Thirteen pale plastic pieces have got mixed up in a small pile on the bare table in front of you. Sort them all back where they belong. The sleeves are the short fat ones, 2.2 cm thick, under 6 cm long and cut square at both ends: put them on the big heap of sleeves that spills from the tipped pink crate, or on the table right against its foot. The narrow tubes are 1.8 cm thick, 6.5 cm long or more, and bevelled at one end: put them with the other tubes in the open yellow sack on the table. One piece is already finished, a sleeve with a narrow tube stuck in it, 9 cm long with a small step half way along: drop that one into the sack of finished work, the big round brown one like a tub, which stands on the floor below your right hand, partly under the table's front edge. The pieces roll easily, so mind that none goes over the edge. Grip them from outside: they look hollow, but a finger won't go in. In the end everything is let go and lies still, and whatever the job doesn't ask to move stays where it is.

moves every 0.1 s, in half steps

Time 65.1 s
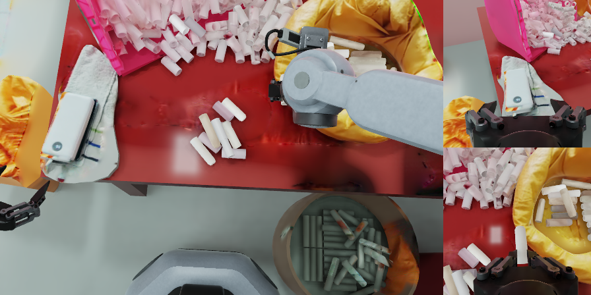C576 R530701327502594534600500493016e593583258 L404693284525557578595503468090e395646135

R496500501
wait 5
R521498519
R543498541
R549498541
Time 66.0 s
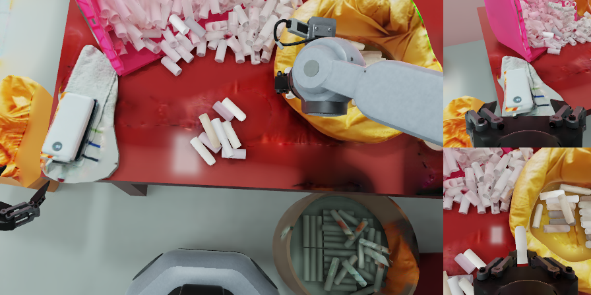C576 R534700332501594534600501494016e594584257 L404693284525557578595503468090e395646135

R549500541e515520492
R555500546e515522492
R556500550
R553510549
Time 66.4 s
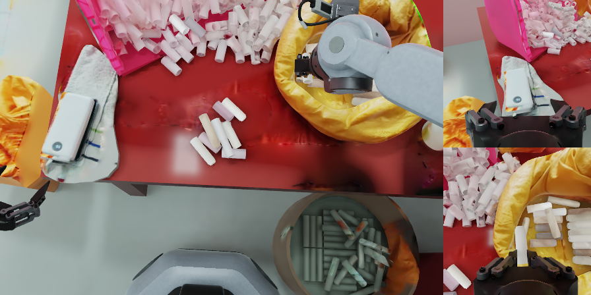C576 R544701341501594534600501494016e596586256 L404693284525557578595503468090e395646135

R553522549
R554528542
R545542534
R538556528
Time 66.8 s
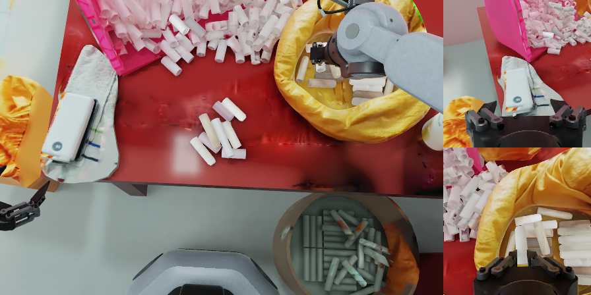C576 R553709350501594534600501494016e595591259 L404693284525557578595503468090e395646135

R531556519
R527550516
R522548515e479510522
R514532507500502498514e482498517
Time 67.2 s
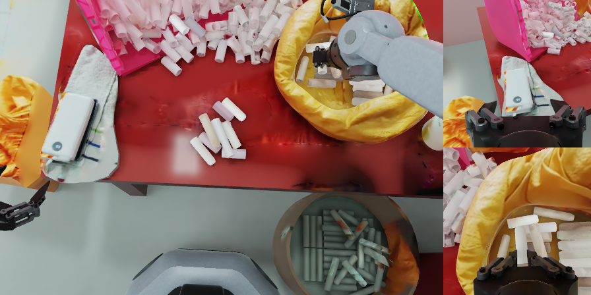C576 R556718352502594534600501493017e592594262 L404693284525557578595503468090e395646135

R513512501499502496509
R506480499501500498506
R503458495
R485442481500496500500
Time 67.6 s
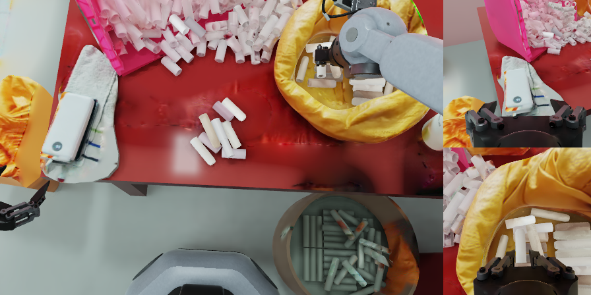C576 R556713351502594534600500493025e592591261 L404693284525557578595503468090e395646135

R469436466500490500500e509448477
R459442459500480500508e508446473
R462454454500472500508
R463462451500468500506
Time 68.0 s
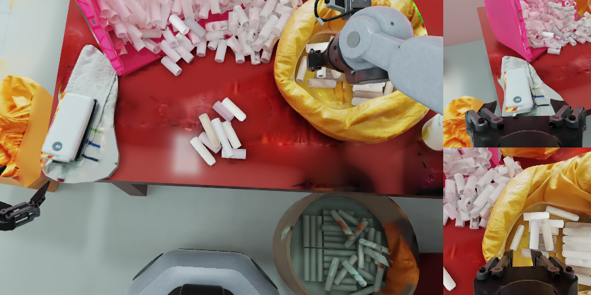C576 R548702343497594534600500510031e595582256 L404693284525557578595503468090e395646135

R462460454500468500500
R479476472500482500500e495464489
R496494491e489474499
R507502496
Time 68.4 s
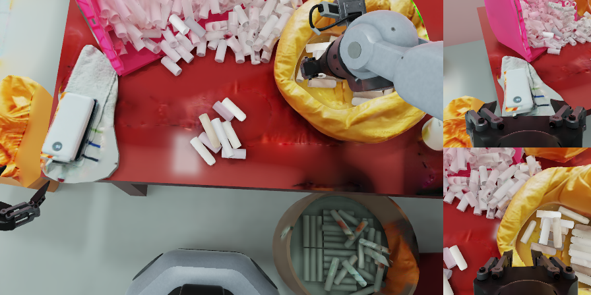C576 R544698339493594533598500521032e595577254 L404693284525557578595503468090e395646135

R504502499
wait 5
R487506491500498498500e499502502
R450522465500494498500e495512512
R402540427500488498500e493524520
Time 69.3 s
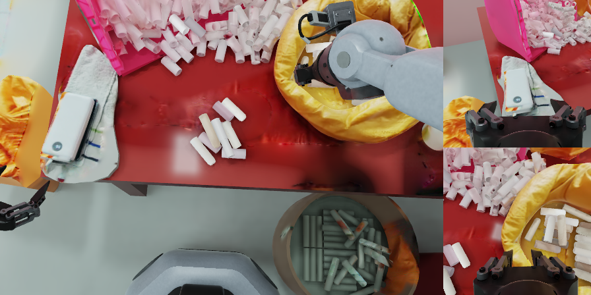C576 R538700335494594534597498522032e594579255 L404693284525557578595503468090e395646135

R369548388498482499500e488534528
R356544360498480500500e487540530
R362530349499482502500e488544528
R383516350497484505500e490542525
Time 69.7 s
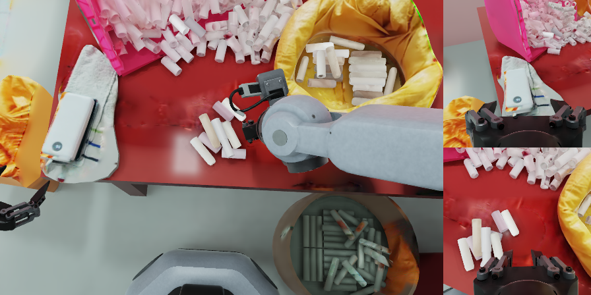C576 R513708309491594534594497533032e592586261 L404693284525557578595503468090e395646135

R411504374495486505500e490534519
R446500416497492503500e495524512
R477498465e497512505
R493500489
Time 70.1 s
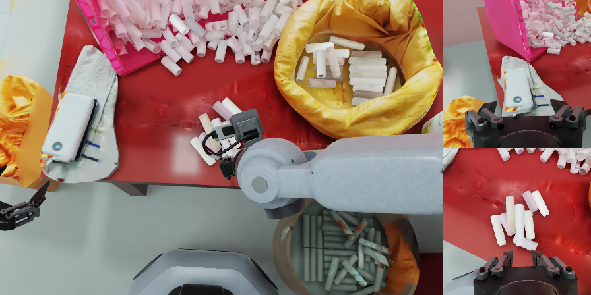C576 R503708295488594532593500537032e590591263 L404693284525557578595503468090e395646135

hold
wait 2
R490514517
R482528535500498500500
R483544539
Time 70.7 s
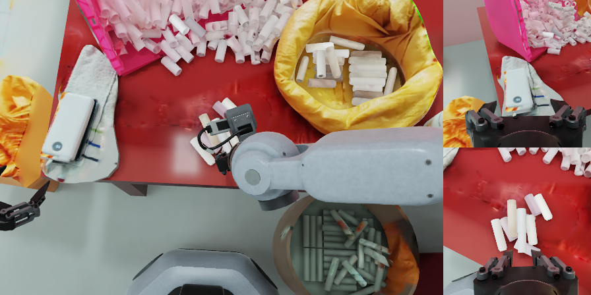C576 R501712299487594532592500538032e588593266 L404693284525557578595503468090e395646135

R488554534
R494552518
R501542506
R502524500500498500468
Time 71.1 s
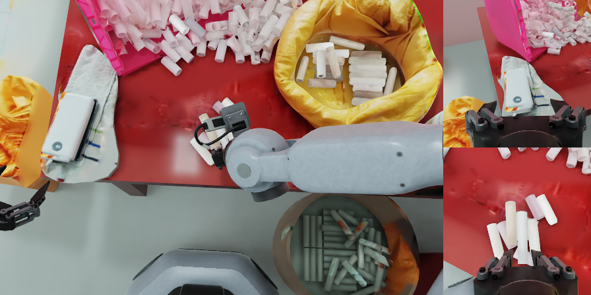C576 R500720303487594532592500538027e584598270 L404693284525557578595503468090e395646135

R501510498500498500468
R502502500500500500480
R502502500498500500484
R504480499498500500484
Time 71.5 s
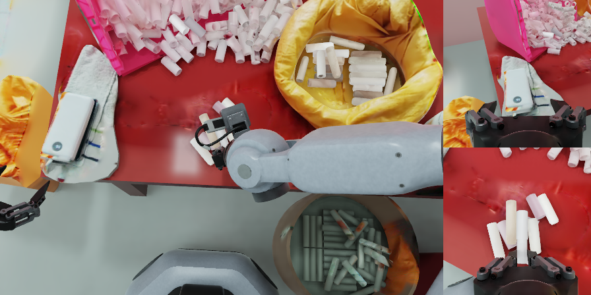C576 R500721302487594531592500539017e585598269 L404693284525557578595503468090e395646135

R506458499500500500484
R517440494504496501490
R531436482507494502490
R545442474512490505490
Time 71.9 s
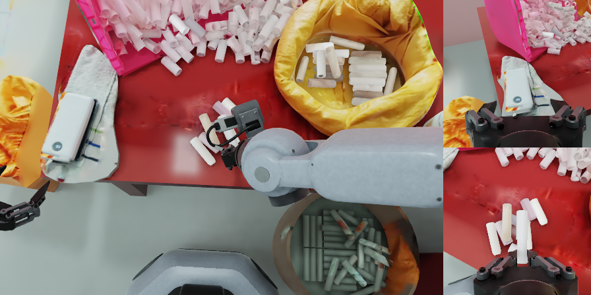C576 R505709301484592535591500541017e592592262 L404693284525557578595503468090e395646135

R551452465512488507490
R533476473505494503490
R507494488
hold
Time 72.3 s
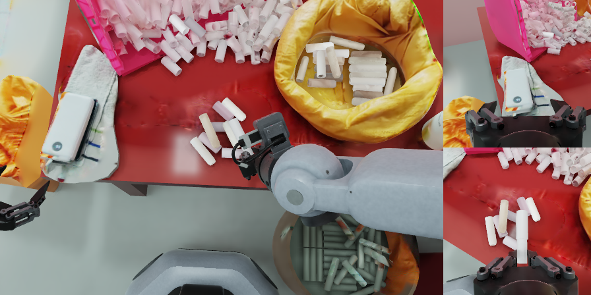C576 R510705297481591538589500545017e601590252 L404693284525557578595503468090e395646135

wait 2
R510502500498504500490e506504492
R538506497494516499490e524518473
R580516491485534499490e546536445
R614524478479546497490e562550417
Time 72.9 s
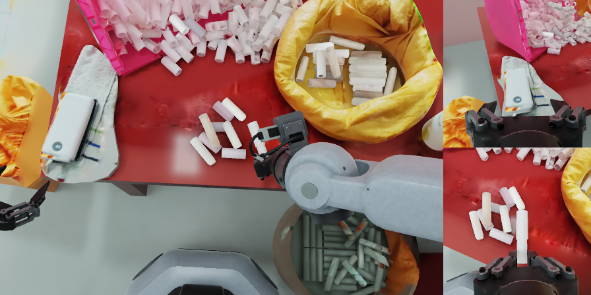C576 R522707295488594533596502529017e607594243 L404693284525557578595503468090e395646135

R642528459472554497490e565556389
R658530432468560497490e564552365
R671528408466562496490e553544349
R667522385464558495490e537532342
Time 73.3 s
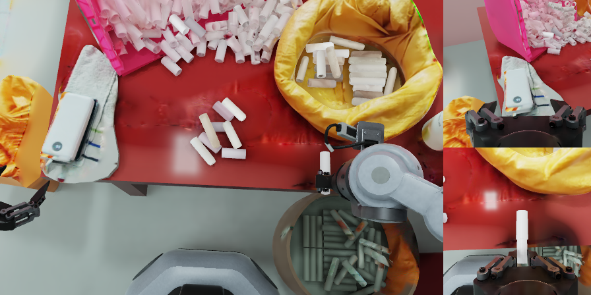C576 R555713277501599511599500487017e618604216 L404693284525557578595503468090e395646135

R654512372464554496490e521520344
R633502370468548497490e505506354
R611494382474540496490e495494378
R582490406481528497490e490490408
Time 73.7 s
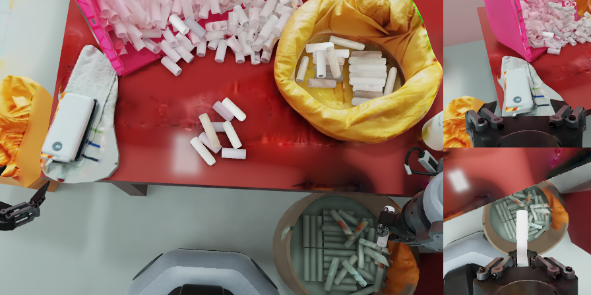C576 R581713252504599487590491457017e620605189 L404693284525557578595503468090e395646135

R548492443489518499490e492494444
R518496479496508499490e497498480
R503498497
hold
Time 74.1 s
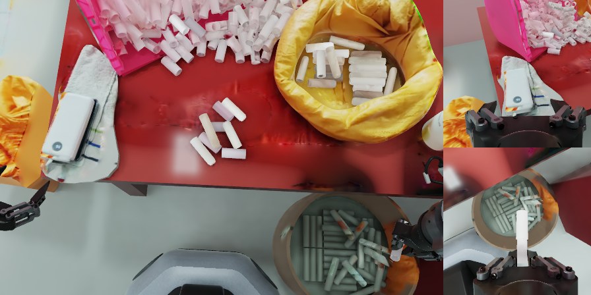C576 R585712247503599484588489453017e619604183 L404693284525557578595503468090e395646135

hold
hold
R502500500500500500518
R502498500500500500518
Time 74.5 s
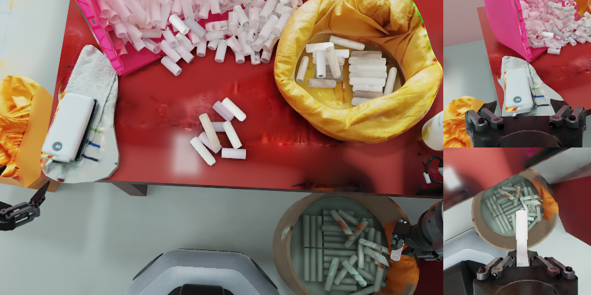C576 R585712247503599484588489453024e619604183 L404693284525557578595503468090e395646135

R500496500500500500515
R500494500
R500496502
hold
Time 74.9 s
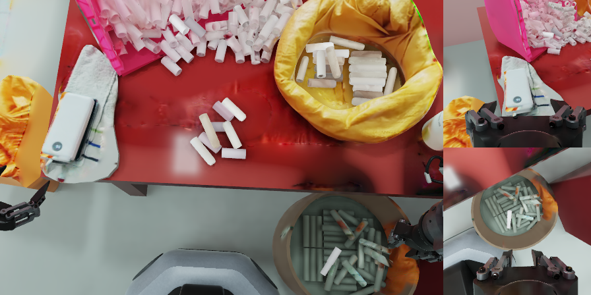C576 R585712247503599484588489453034e619605183 L404693284525557578595503468090e395646135

hold
hold
hold
hold
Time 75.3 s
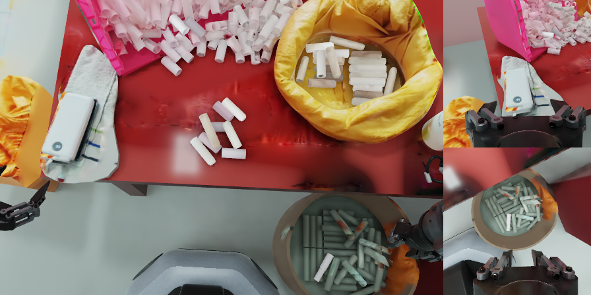C576 R585712247503599484588489453034e619605184 L404693284525557578595503468090e395646135

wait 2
R497502511502496500500e502500508
R483504541508486498500e505504538
R461510584514472499500e510508576
R434512617520460499500e507514612
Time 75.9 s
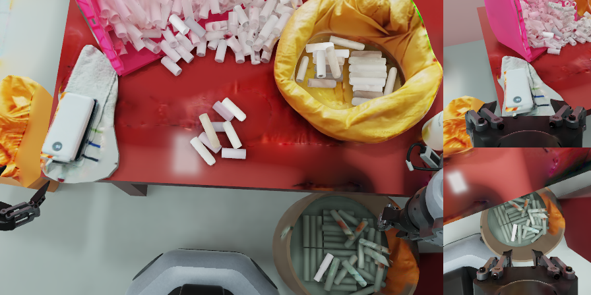C576 R580713260506600493593491465034e620606194 L404693284525557578595503468090e395646135

R404512639523452501500e499516636
R371508645525444502500e487516656
R341504642528440505500e470516662
R316498624529438507500e454516657
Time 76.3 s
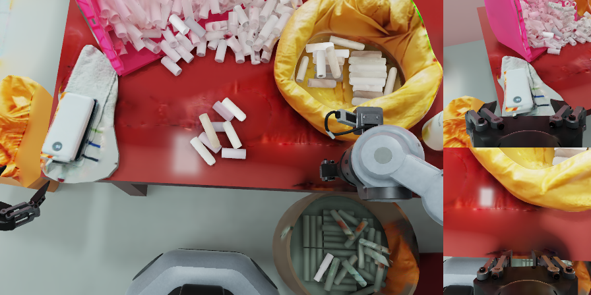C576 R551714290502599516600497506034e616609225 L404693284525557578595503468090e395646135

R306494599527438508500e440514649
R307490570521442509500e433514630
R330488544517452510500e435512605
R366490525515464509500e446508575
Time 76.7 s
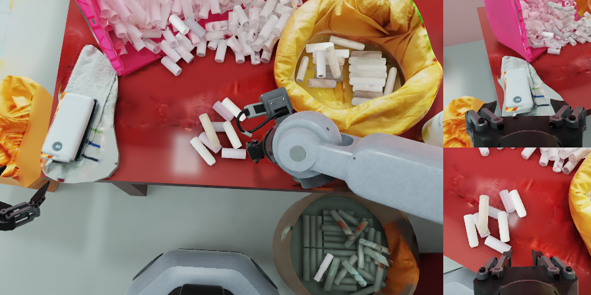C576 R513711304487595529590500543034e604612249 L404693284525557578595503468090e395646135

R420494509507478504500e466504545
R469500501502492501500e486502518
R497502503
hold
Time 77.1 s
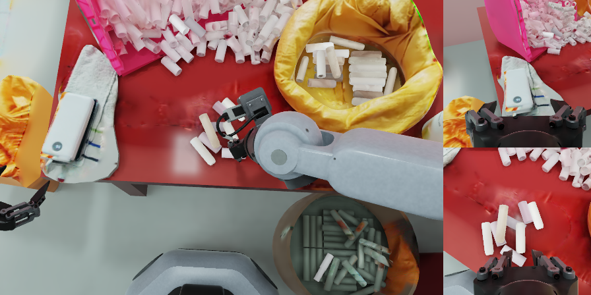C576 R507711305483594531587500549034e600612254 L404693284525557578595503468090e395646135

hold
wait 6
R488512517
R478524534500502500500
R480542536e460496545
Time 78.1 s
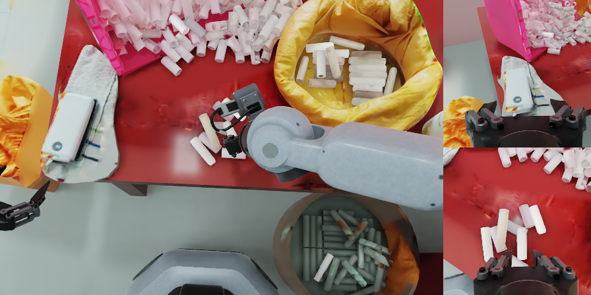C576 R503716309483594531588501548034e597614258 L404693284525557578595503468090e395646135

R487554530500502500500e461494541
R500550516
R501540506
R500524500498502499467
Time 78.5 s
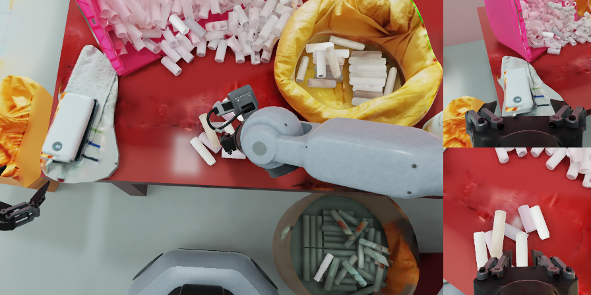C576 R503724311484594530588500547022e593613263 L404693284525557578595503468090e395646135

R500508498498500499467e487480514
R500500502500500500478e487470514
R500498502502500500485
R503462503502500500485
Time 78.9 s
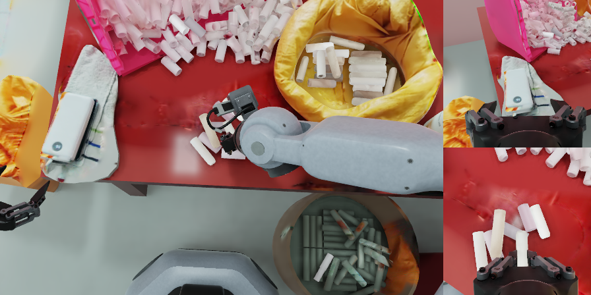C576 R503723311484594530588500547016e591609264 L404693284525557578595503468090e395646135

R507428504500500500485
R531412534495502497490e506418492
R555418548488504493490e497404497
R574424568485508489490
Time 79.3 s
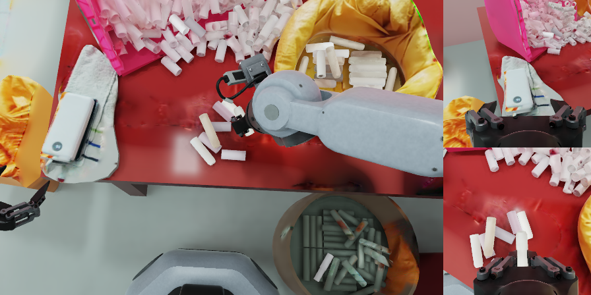C576 R513706317489597520589501545016e591593263 L404693284525557578595503468090e395646135

R576432568480510486490
R546458546490508492490e438380517
R531478534502504493490e472444503
R513502501
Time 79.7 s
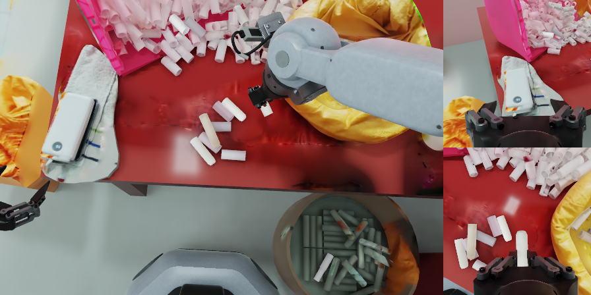C576 R518701322493599515590500543016e585580264 L404693284525557578595503468090e395646135

hold
R501498504
R501498504
hold
hold
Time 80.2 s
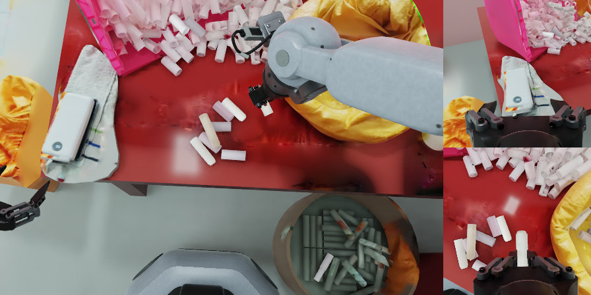C576 R518701323493599515591500542016e585579264 L404693284525557578595503468090e395646135

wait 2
R523496519
R548492536
R555492540
R555494540
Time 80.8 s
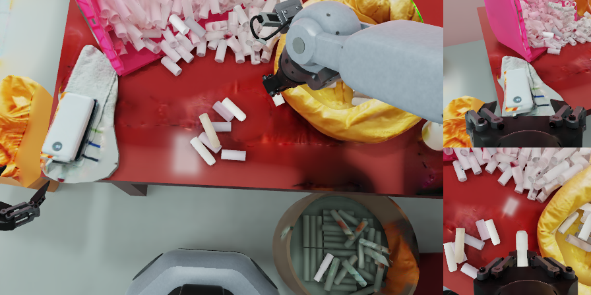C576 R525700329492598515590501543016e582573264 L404693284525557578595503468090e395646135

R558494541
R567490547
R567492547
R565494548
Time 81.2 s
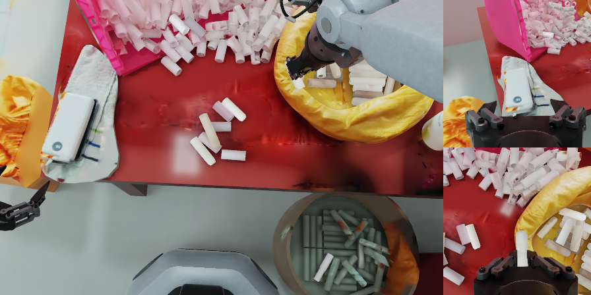C576 R537699337492598515590501543016e577568264 L404693284525557578595503468090e395646135

R565494546
R562506544
R562520544
R557530538e469516526
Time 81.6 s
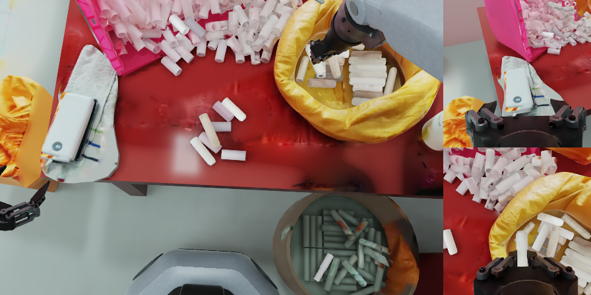C576 R548700346492598516590501543016e575571267 L404693284525557578595503468090e395646135

R545544530e459518533
R539558525
R534564514
R526558512e474536527
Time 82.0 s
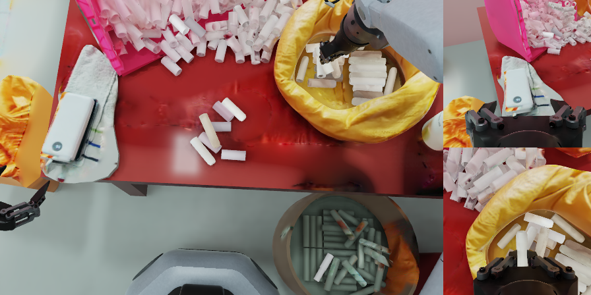C576 R555712351492598516591501542016e569577273 L404693284525557578595503468090e395646135

R518552514e467532527
R516532504500500498514
R510512500500502498509
R500480500500500500506
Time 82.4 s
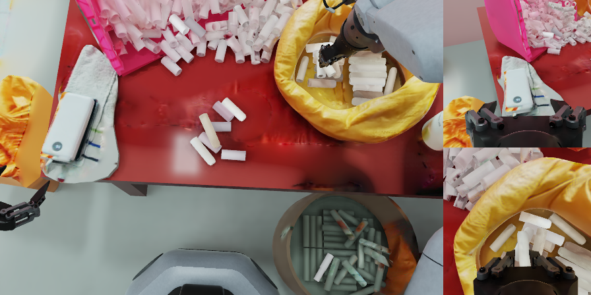C576 R557715352493599515591500542025e566577274 L404693284525557578595503468090e395646135

R497458497e480460493
R473438484507502502506e486428477
R455432468513502503506
R437438452519502510508
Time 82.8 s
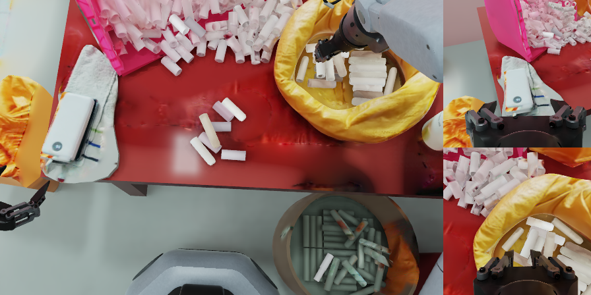C576 R551703350491597524591499541030e565567270 L404693284525557578595503468090e395646135

R427444448524504513505
R453472460512502507500
R478496479
R497502497
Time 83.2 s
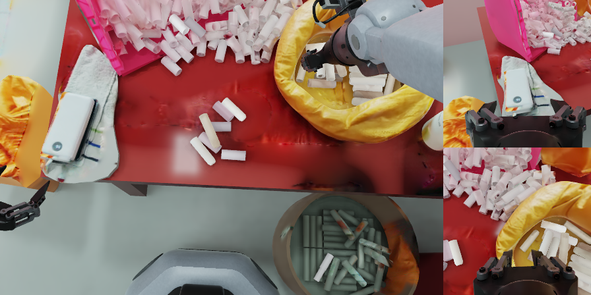C576 R543698344487594532592499539033e568559263 L404693284525557578595503468090e395646135

hold
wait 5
R468504494500498502500e493500504
R388516470503496505500e466496514
R304532423504494507500e434494526
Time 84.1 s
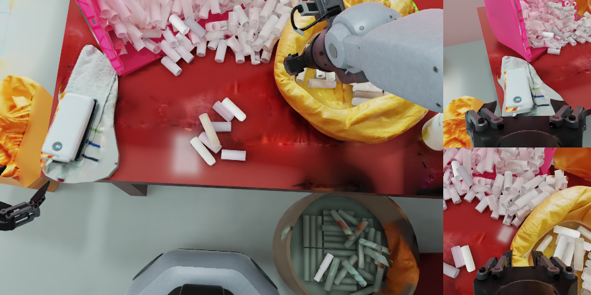C576 R529699341485592535592500539033e564558265 L404693284525557578595503468090e395646135

R274546362499492504500e415494531
R305548317494494499500e412496528
R368542316491498496500e423500521
R432528366492498494500e450500512
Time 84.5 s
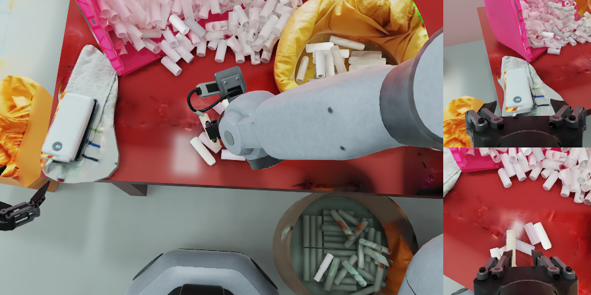C576 R495707310486593533592500540033e549558270 L404693284525557578595503468090e395646135

R476512438495498495500e479502505
R494502485
hold
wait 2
R492514518
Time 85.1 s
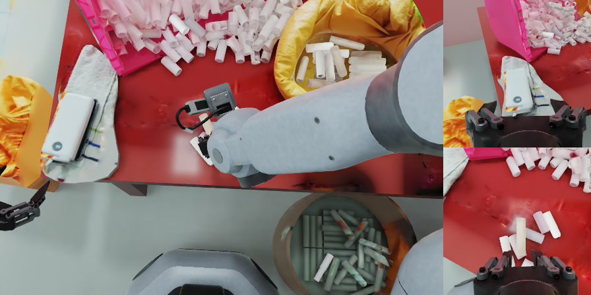C576 R493709307487594531592499540033e547561272 L404693284525557578595503468090e395646135

R484528537
R482544537e523568535
R485554532500502502500e536582537
R489550515
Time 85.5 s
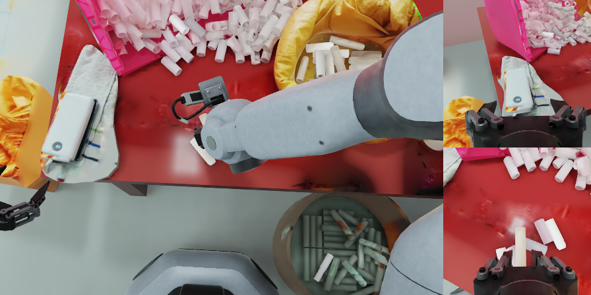C576 R491717313487594531592500540033e549570277 L404693284525557578595503468090e395646135

R493538506
R499522502500500500467e533544510
R502510500500500500467e550542504
R496500501500500502479
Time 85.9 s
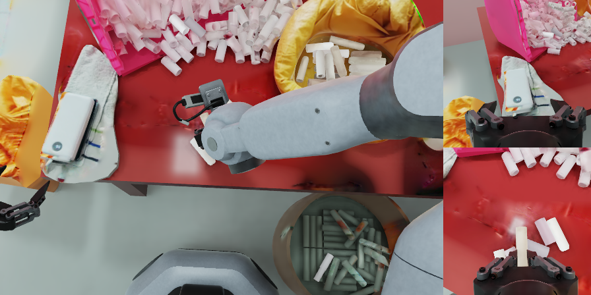C576 R491721313487594532592500539016e555578278 L404693284525557578595503468090e395646135

R496500499500500500485
R504468501500500500485e549506488
R509436502500500500485e568490475
R530426520500512502490
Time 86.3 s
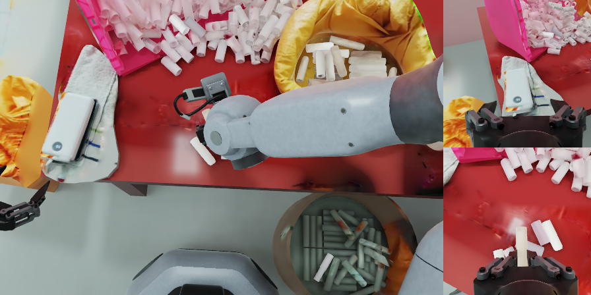C576 R493713314488594531593499538016e563577275 L404693284525557578595503468090e395646135

R551430531499520502490
R569436539500530500490
R572440540500534498490e563492464
R539466523500518500490e544506479
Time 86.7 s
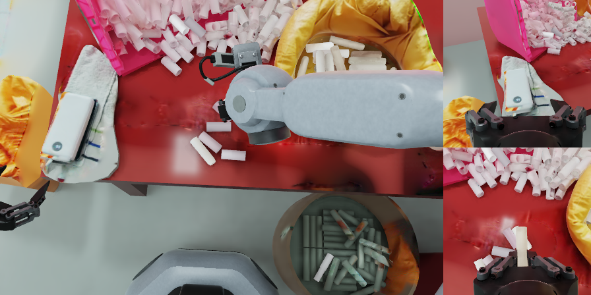C576 R506702320494595532598499519016e573572269 L404693284525557578595503468090e395646135

R507488511
hold
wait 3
R526500514
R554502528
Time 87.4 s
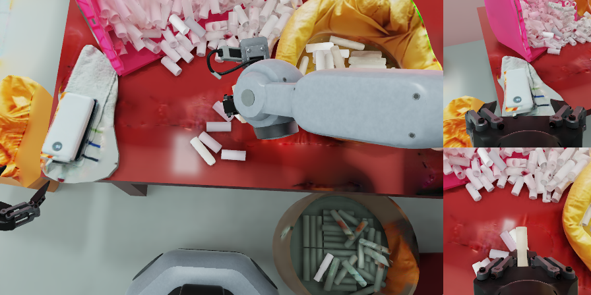C576 R509701322493594532598500519016e577573267 L404693284525557578595503468090e395646135

R561502530
R559502529e541520482
R563502532e544522479
R568504535
